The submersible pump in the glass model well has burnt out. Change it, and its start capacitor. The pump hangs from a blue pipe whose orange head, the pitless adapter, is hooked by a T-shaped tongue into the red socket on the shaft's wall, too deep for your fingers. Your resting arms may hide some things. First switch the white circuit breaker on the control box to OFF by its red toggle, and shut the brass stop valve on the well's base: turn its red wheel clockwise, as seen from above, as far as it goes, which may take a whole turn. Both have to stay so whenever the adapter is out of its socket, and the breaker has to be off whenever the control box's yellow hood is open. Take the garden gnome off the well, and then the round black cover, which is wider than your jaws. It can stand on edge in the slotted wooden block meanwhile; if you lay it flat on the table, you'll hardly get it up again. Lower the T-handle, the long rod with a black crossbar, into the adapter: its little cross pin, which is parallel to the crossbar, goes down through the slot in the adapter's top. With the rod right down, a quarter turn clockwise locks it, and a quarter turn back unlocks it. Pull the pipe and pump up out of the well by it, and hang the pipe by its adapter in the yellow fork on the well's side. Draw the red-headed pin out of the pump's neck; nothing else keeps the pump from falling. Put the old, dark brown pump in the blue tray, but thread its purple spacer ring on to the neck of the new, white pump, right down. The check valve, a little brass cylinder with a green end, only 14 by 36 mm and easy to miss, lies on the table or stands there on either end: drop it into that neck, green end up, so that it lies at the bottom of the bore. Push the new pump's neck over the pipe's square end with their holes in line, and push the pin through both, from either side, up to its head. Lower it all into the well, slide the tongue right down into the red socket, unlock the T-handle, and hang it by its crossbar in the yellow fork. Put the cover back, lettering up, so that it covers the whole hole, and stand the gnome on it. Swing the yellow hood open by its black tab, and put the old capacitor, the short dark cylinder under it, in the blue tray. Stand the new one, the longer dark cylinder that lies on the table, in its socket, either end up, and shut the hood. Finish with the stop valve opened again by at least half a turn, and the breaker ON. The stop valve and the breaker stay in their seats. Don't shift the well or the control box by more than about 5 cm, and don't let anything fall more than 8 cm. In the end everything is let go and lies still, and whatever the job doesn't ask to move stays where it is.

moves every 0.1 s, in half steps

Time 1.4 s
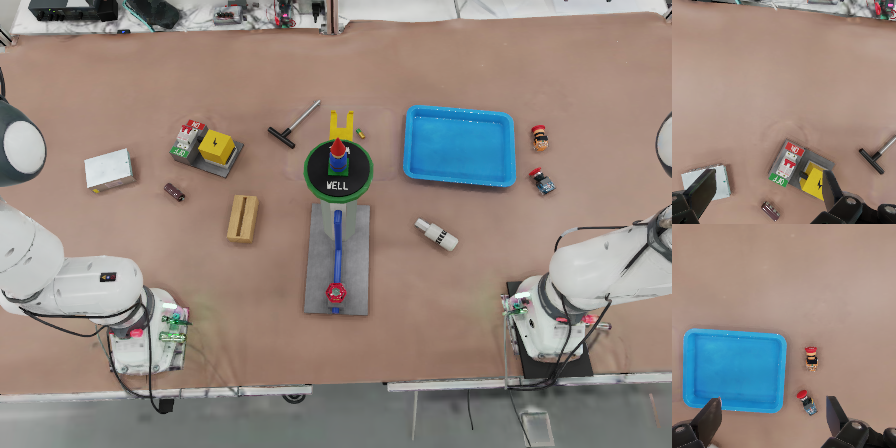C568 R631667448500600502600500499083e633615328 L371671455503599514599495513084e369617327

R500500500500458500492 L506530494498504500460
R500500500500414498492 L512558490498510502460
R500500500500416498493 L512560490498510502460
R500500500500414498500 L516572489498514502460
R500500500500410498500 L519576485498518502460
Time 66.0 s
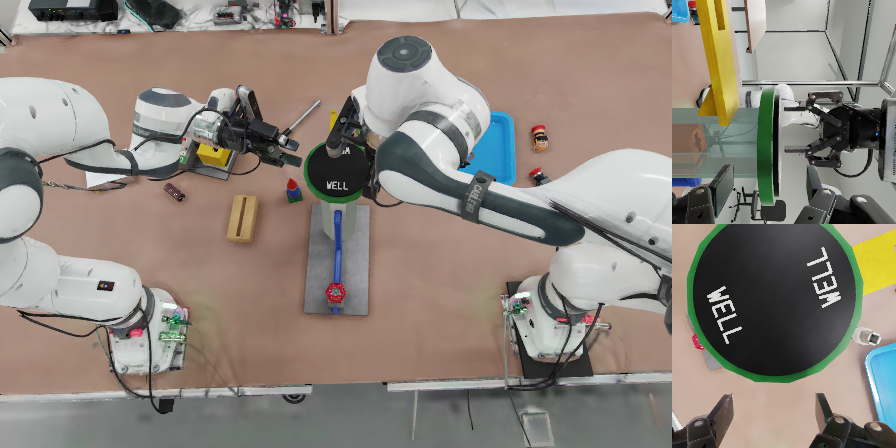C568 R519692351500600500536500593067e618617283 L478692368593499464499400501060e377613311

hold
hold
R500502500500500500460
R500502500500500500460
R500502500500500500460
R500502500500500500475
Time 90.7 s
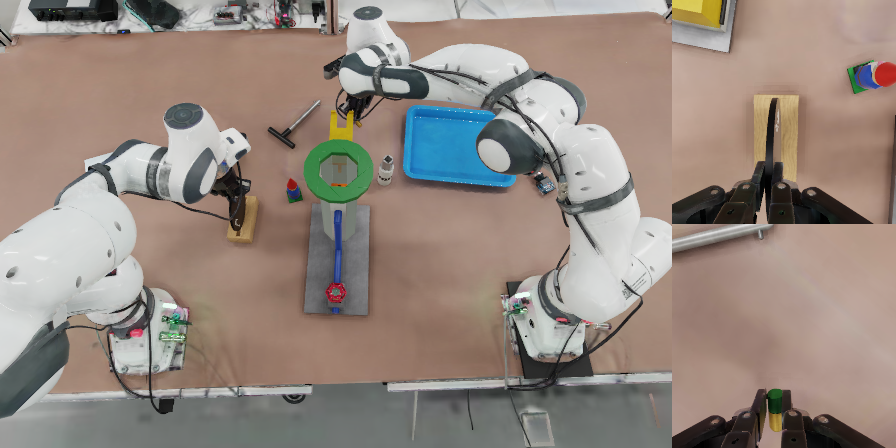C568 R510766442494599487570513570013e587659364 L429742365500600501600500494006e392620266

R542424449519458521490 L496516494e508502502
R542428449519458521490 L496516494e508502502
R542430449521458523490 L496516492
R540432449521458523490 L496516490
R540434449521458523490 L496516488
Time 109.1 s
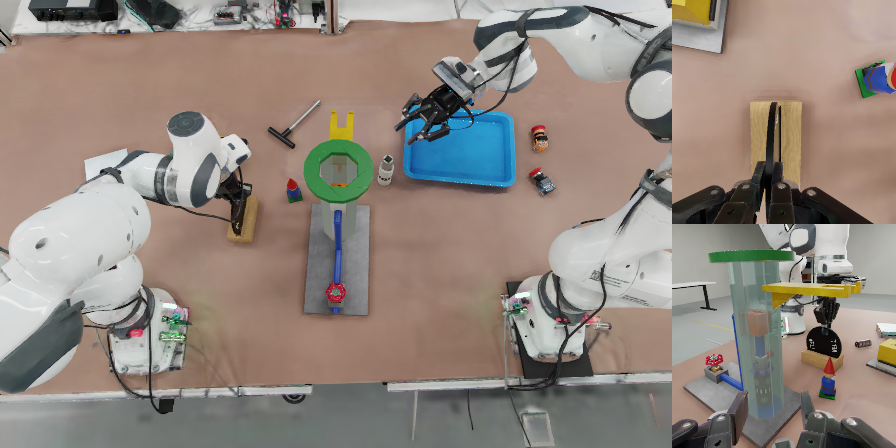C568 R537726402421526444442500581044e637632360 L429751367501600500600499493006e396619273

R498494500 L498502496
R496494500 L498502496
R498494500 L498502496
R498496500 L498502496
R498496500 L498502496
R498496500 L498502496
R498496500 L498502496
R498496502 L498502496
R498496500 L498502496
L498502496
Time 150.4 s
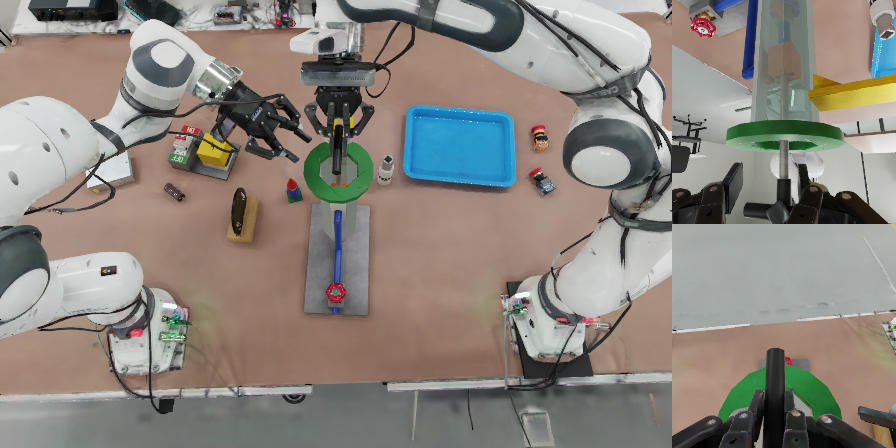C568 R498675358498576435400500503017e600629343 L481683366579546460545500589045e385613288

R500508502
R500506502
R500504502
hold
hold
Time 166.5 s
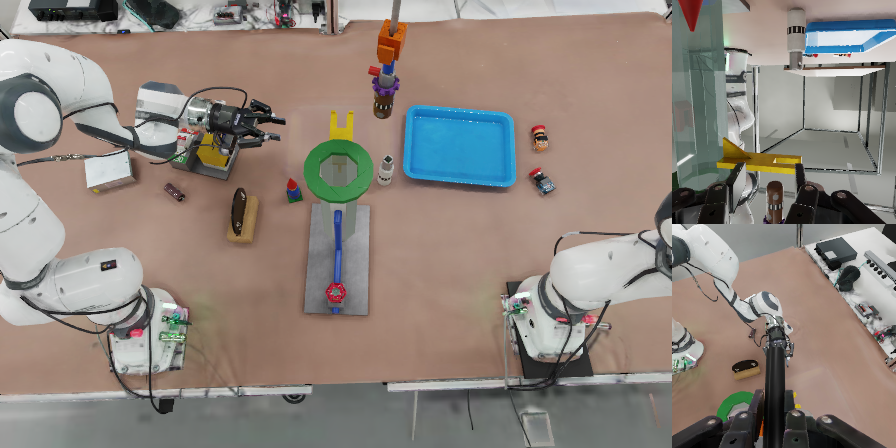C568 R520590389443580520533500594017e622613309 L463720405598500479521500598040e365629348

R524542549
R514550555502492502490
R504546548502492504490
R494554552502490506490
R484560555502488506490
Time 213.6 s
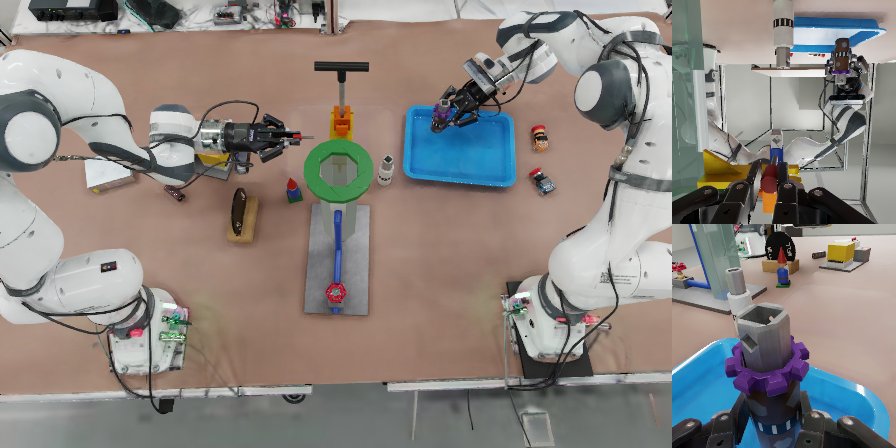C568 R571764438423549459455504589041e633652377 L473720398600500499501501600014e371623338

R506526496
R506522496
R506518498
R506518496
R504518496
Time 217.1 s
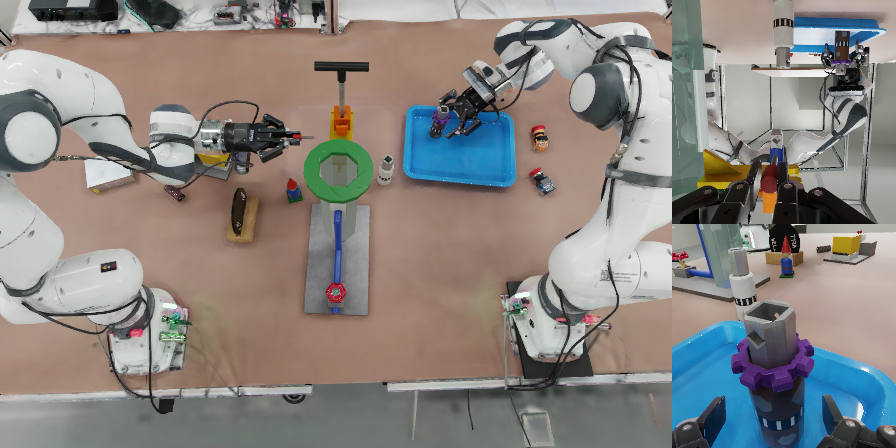C568 R573771438423548458454502589078e634656379 L473720398600500499501501600014e371623338

R555438536495524484500
R559422536491534476500
R543418524487542470500
R528422509487546466500
R512430496487548464500
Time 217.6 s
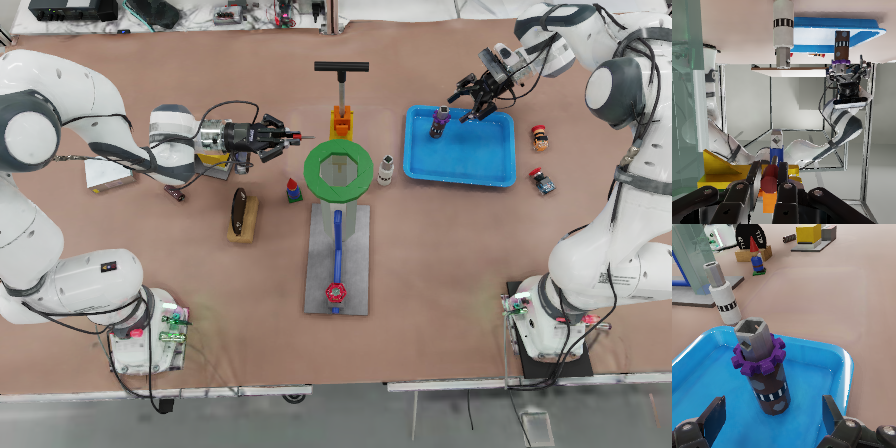C568 R582760446424557470472513595078e636647373 L473720398600500499501501600014e371623338

R506438490487550464500
R501442486487550464500
R501444486487550464500
R501446484489552464500
R503446486489552466500
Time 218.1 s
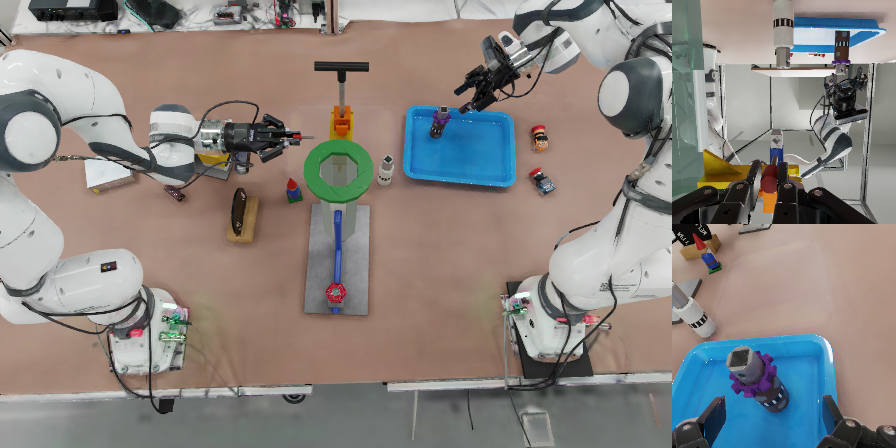C568 R583752447432572485503523597078e631633361 L473720398600500499501501600014e371623338

R503446484489552466500
R505448482489550466500
R507450480489548464500
R509452480489548464500
R507454480489548466500
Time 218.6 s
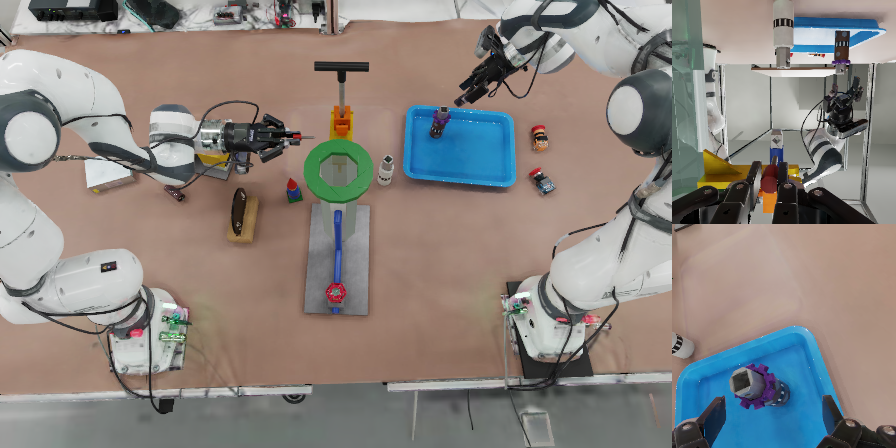C568 R582745447446584496535526590078e626624349 L473720398600500499501501600014e371623338

R505456480491548466500
R501460480491548466500
R497464480491548466500
R493468480491548468500
R489472480493548468500
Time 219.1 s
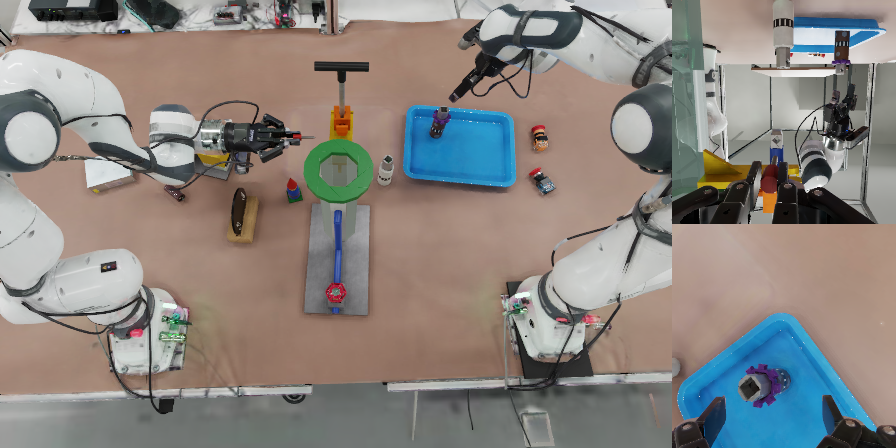C568 R581740445467594501564522574078e623621342 L473720398600500499501501600014e371623338

R485480479493548468500
R481484477493548468500
R479488479495546472500
R479488483497542476500
R480486489499534480500
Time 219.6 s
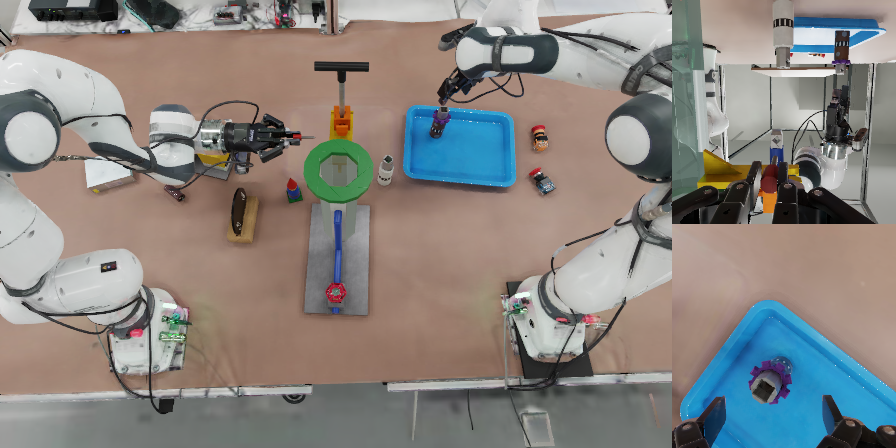C568 R577741441487599502584510554078e620620340 L473720398600500499501501600014e371623338

R488484496499524486500
R490484498498522488500
R490486498496522488500
R488488498497524486500
R482492499497524484500
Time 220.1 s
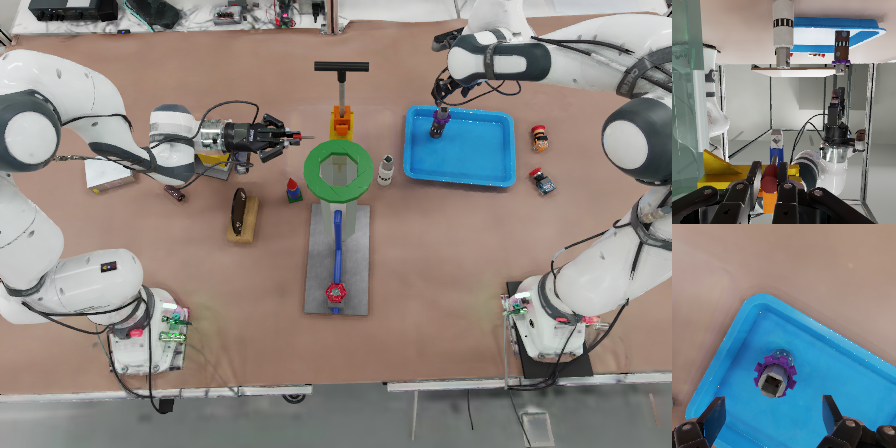C568 R575740439495600500590504542078e618620339 L473720398600500499501501600014e371623338

R482494503499520486500
R486496507498514492500
R492496512500508494500
R497494514500506496500
R498494512502506496500
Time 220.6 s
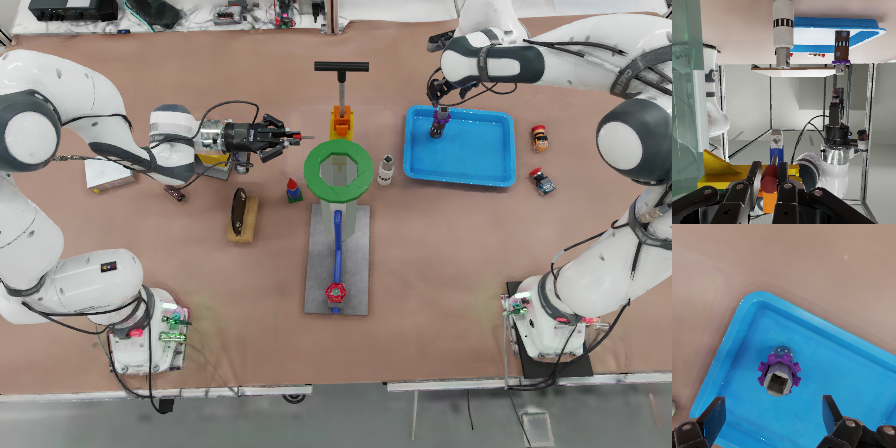C568 R574740438499600499593501538078e617621340 L473720398600500499501501600014e371623338

R496492512502506498500
R496492510
R494492510
R494492510
R494492510
R494492510
R494492510
R494494508
R496496506
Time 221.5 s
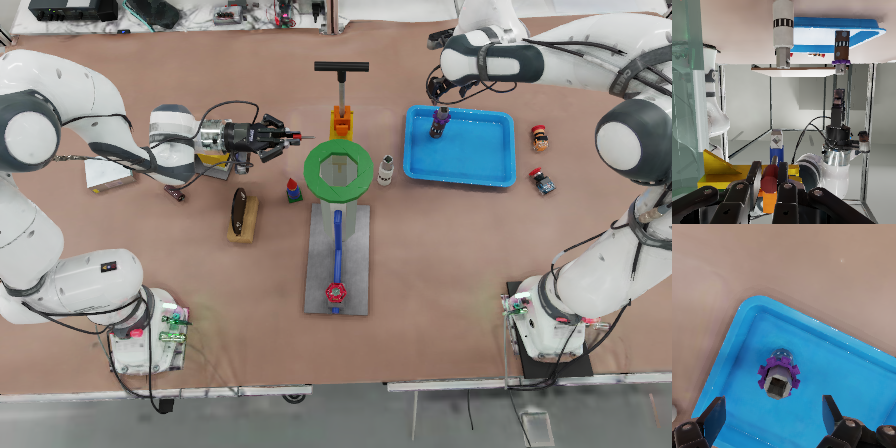C568 R573739439499600500593501536078e616621340 L473720398600500499501501600014e371623338

hold
hold
hold
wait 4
R500528498
R502552498500504500500
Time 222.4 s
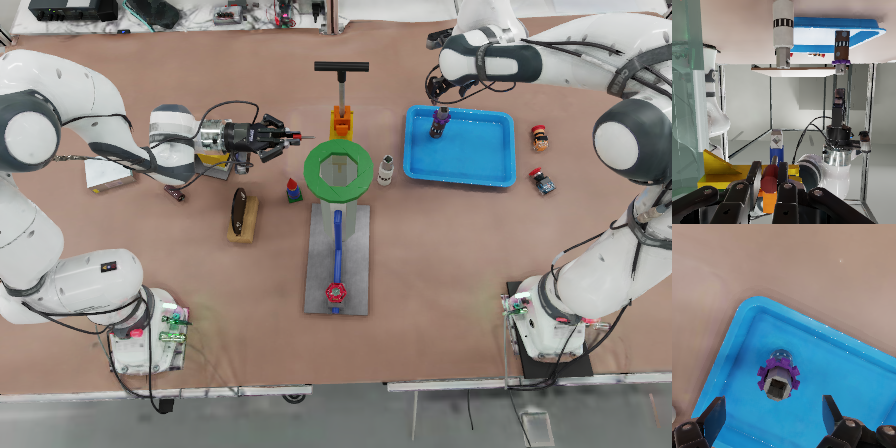C568 R573740439500600499594500535078e615621340 L473720398600500499501501600014e371623338

R502554498
R500560500
R498558500
R498550498
R498536496
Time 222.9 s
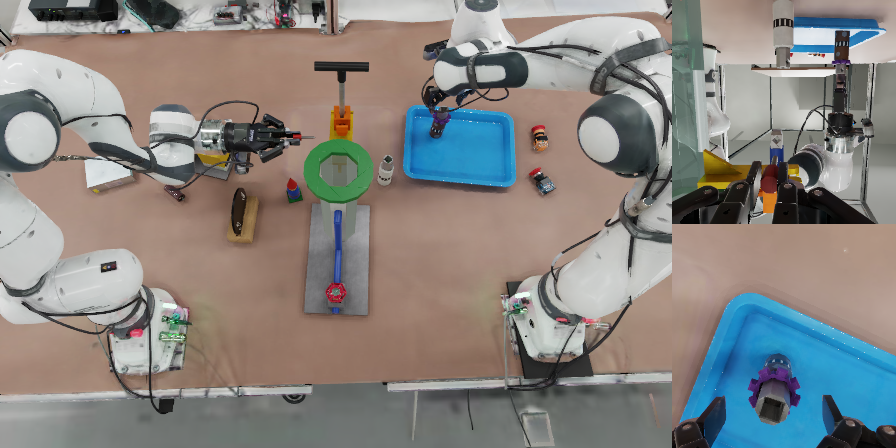C568 R574750440502600499594499534078e613624345 L473720398600500499501501600014e371623338

R498530494
R498526494
R496524492
R496524492
R496524490
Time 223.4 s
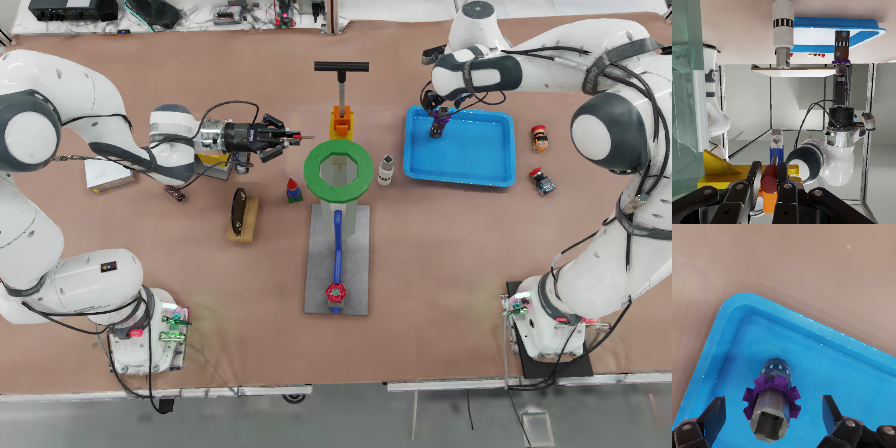C568 R574755440502600499594498534078e612626347 L473720398600500499501501600014e371623338

R496524490
R496524490
R496518490
R494512490
R494506490502502506500
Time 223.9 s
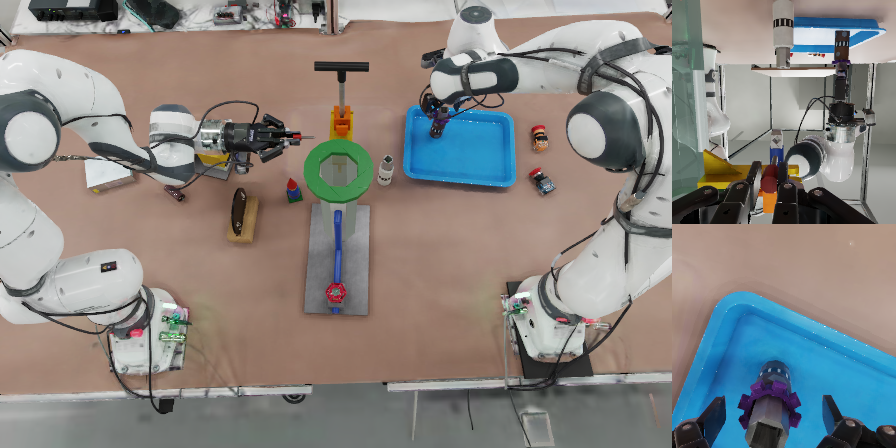C568 R574757440503600499594498534078e611627348 L473720398600500499501501600014e371623338

R494504490502502506500
R494504490502502506500
R494504490502502506500
R494504490502500506500
R494502490502500506500
R494500490
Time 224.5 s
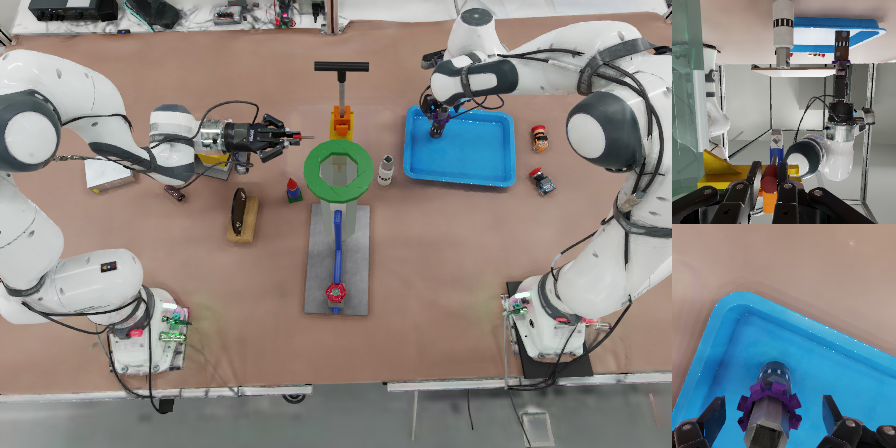C568 R574758440502600500594498534078e611627348 L473720398600500499501501600014e371623338

R494498490
R494496490
R494496490
R494496490
R494496490
R494496490
R496496490
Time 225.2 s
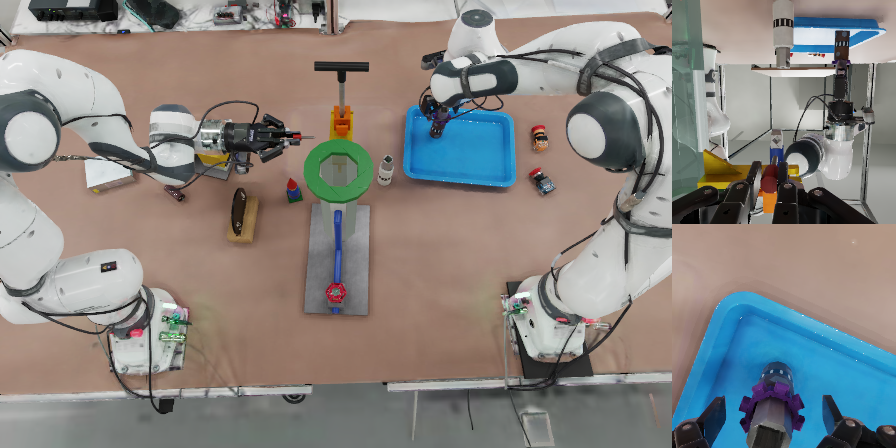C568 R574759440501600500594499533078e611627348 L473720398600500499501501600014e371623338

R498494492
R502492494
R504490496
R504490498
R504492498
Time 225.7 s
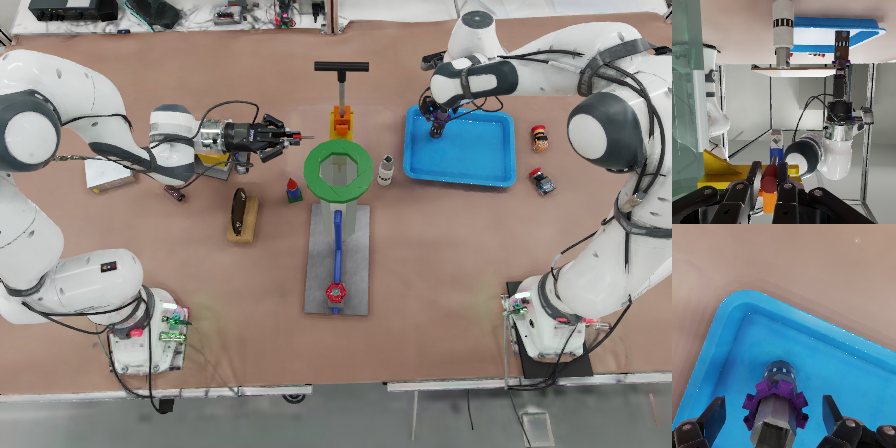C568 R573759439500600500594500534078e611627348 L473720398600500499501501600014e371623338

R504494498
R504494498
R504494498
R504494498
R504494498
R504494498
R502496500
hold
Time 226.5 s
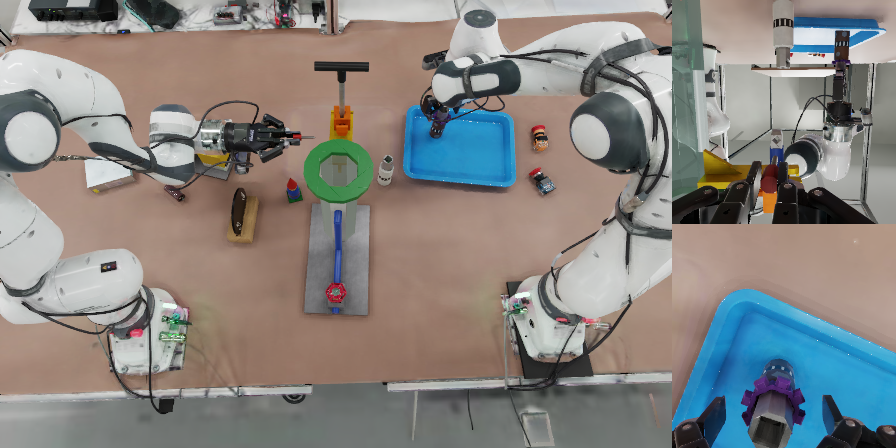C568 R574758439500600500594500534078e612626347 L473720398600500499501501600014e371623338

hold
R498502500500500500460
R498502500500500500460
R500502500500502500460
R500502500500502500460
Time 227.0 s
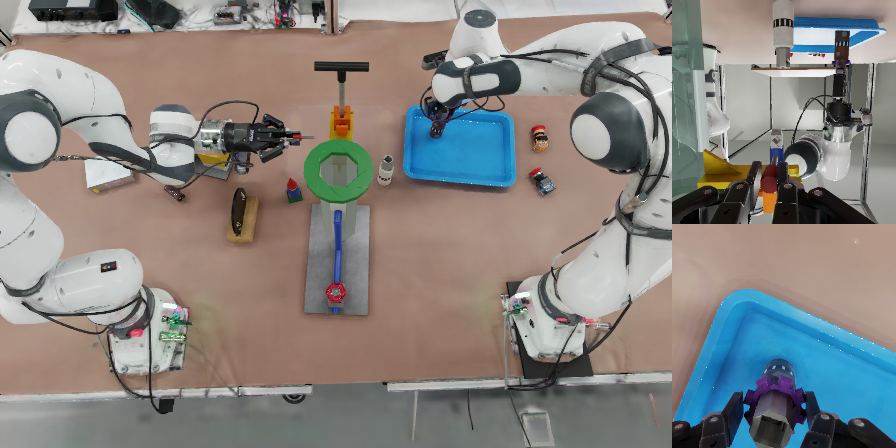C568 R574758439500600500594500534052e612626347 L473720398600500499501501600014e371623338

R500502500500502500460
R500502500500500500460
R500502500500500500460
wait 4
R500484500
R500466500
R500448500
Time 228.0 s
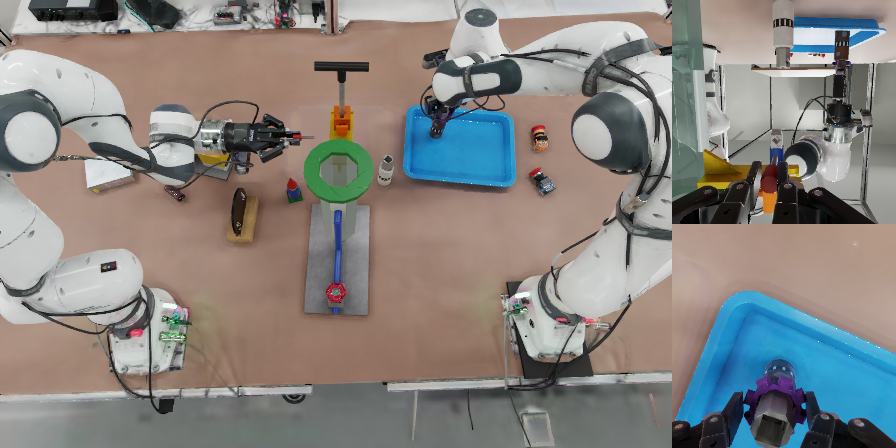C568 R573756440499600501594501534052e612625346 L473720398600500499501501600014e371623338

R502436498
R504424496
R504420498
R487426480496510496490
R467434465496518496490
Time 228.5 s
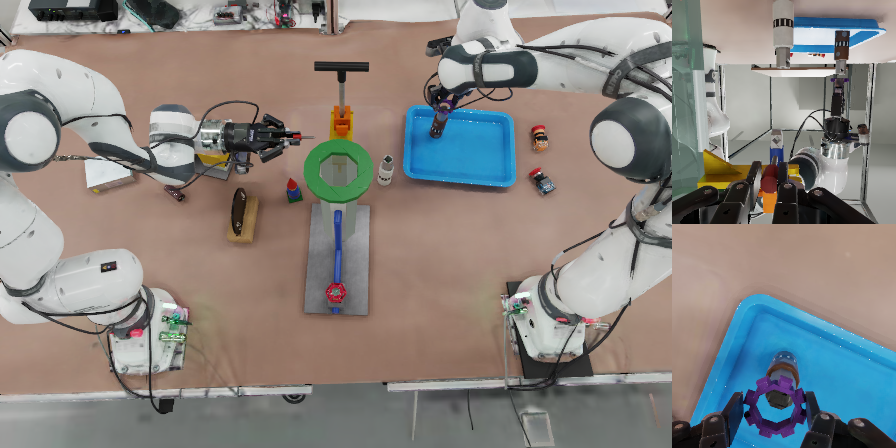C568 R572744438498600500594502533052e615622340 L473720398600500499501501600014e371623338

R459450460498520494490
R448468448498524494490
R444484440498528492490
R444492434498532492490
R445494430500532492490
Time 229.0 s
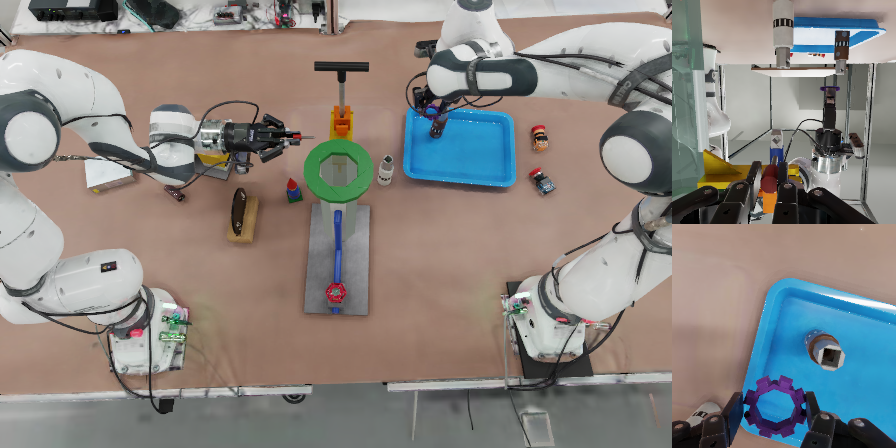C568 R560739428497600499598504517052e615619335 L473720398600500499501501600014e371623338

R446492432500532492490
R446490434502532492490
R446488436502532492490
R444488436504534492490
R444490438504534492490
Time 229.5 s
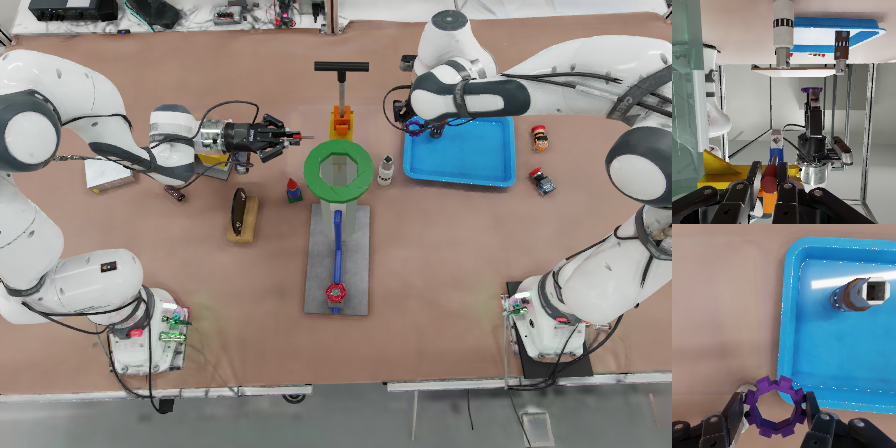C568 R547739414497600498600503498052e614618330 L473720398600500499501501600014e371623338

R444490438504534492490
R446490442504532494490
R454490448504528494490
R465492461504524494490
R477502473504518494490
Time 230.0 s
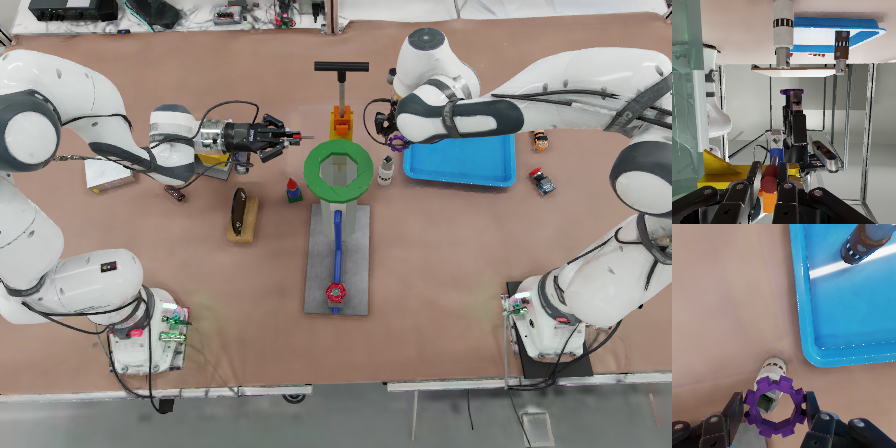C568 R536738402497600498598502481052e612617327 L473720398600500499501501600014e371623338

R485510483504514494490
R488516490504512494490
R488518496504512494490
R488518500506510494490
R486518501506508494490
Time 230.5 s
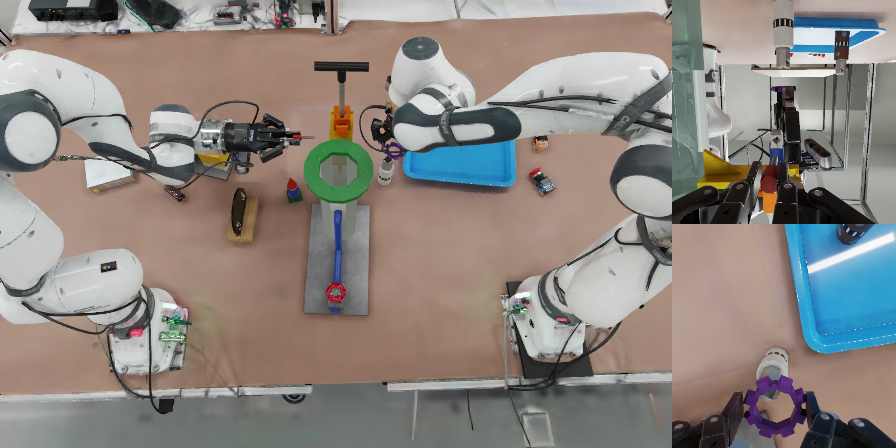C568 R534740398498600498597502475052e612617327 L473720398600500499501501600014e371623338

R486520503506508494490
R484522503504508494490
R484522505504506494490
R486520509504506494490
R488518512506504494490
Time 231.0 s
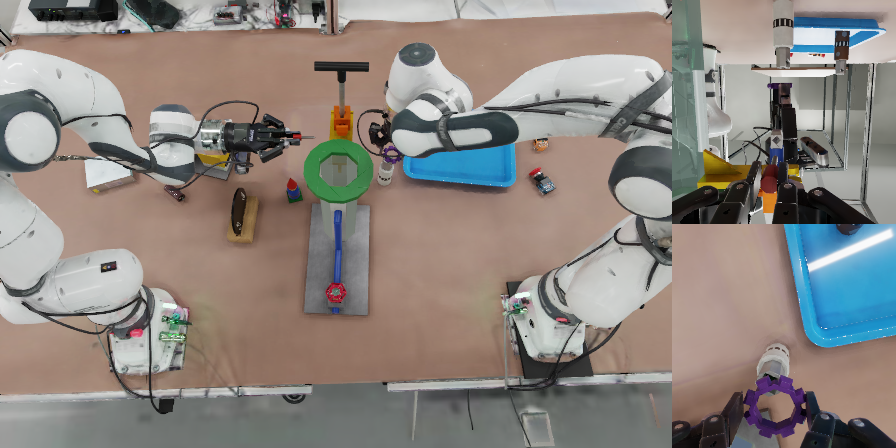C568 R533741396498600498596501472052e611617327 L473720398600500499501501600014e371623338

R489514514506504494490
R491512516506504494490
R491512514504502496490
R491510516504502496490
R491512514504502496490
R491510514504502494490
R493512514504502494490
R493510514504502494490
R493510514504502494490
R493510514504502494490
R493510514504502494490
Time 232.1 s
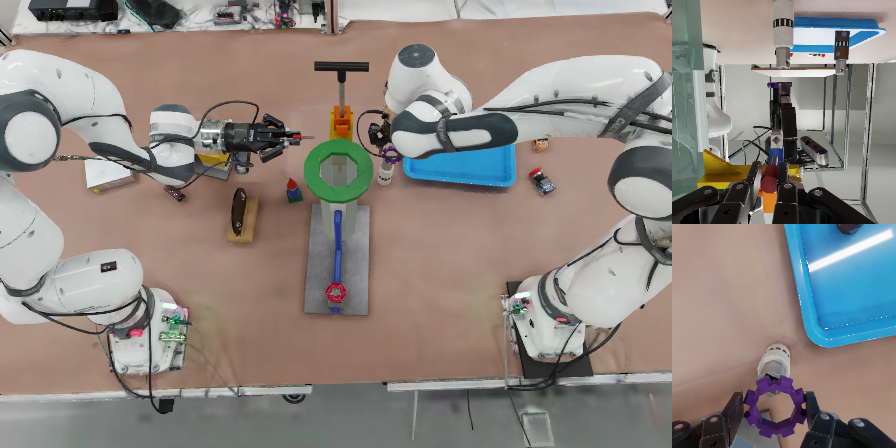C568 R533742396498600498596501472052e611618327 L473720398600500499501501600014e371623338

R491518514506506494490
R487524514506508496490
R487524514504508496490
R490522512502504498490
R493520514
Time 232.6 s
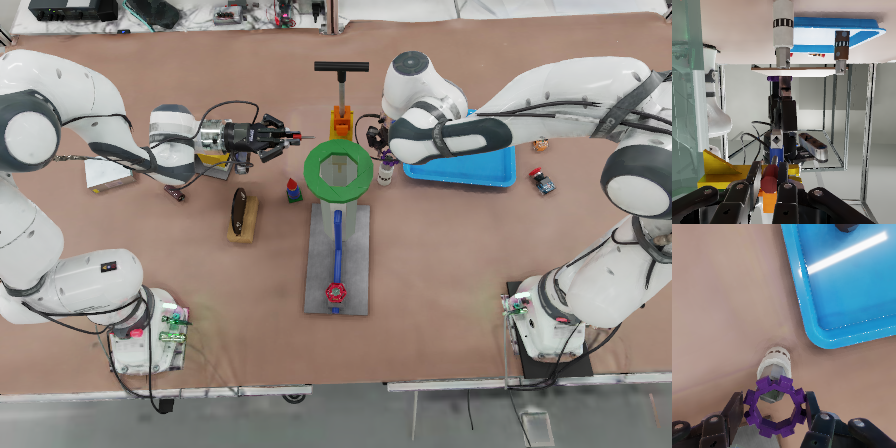C568 R532745396500600500595500470052e609618328 L473720398600500499501501600014e371623338

R493516514
R493514514
R495512514
R496510512
R496508512
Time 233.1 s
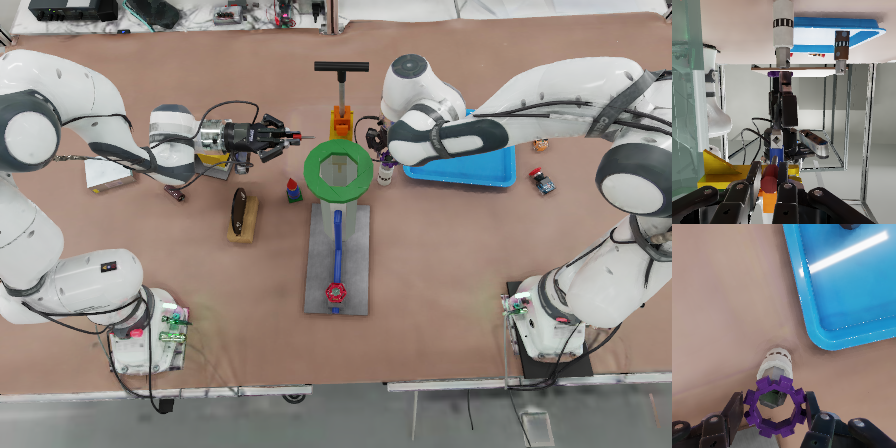C568 R532747397500600500595500470052e608619329 L473720398600500499501501600014e371623338

R496506512
R496504512
R496502512
R496502512
R498502512
R498502512
R498502512
R498502512
R498502512
R496502510
R494500508
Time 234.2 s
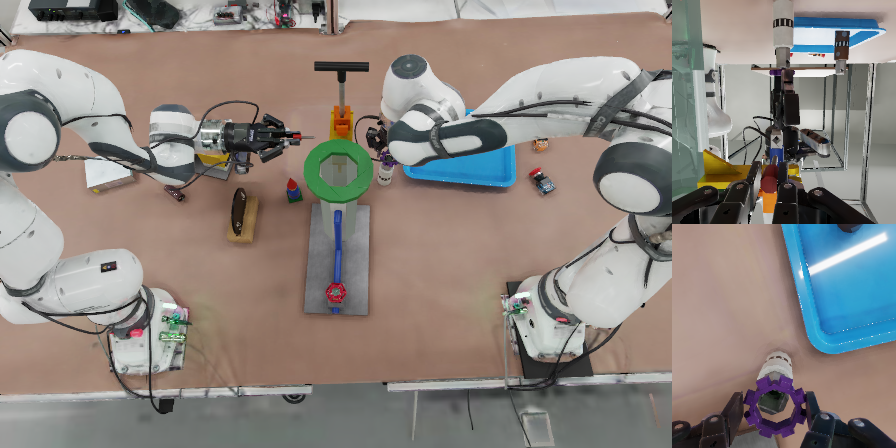C568 R532748398500600500595500469052e608619329 L473720398600500499501501600014e371623338

R494500504
R496500502
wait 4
R502502500
R502506500
R502510498
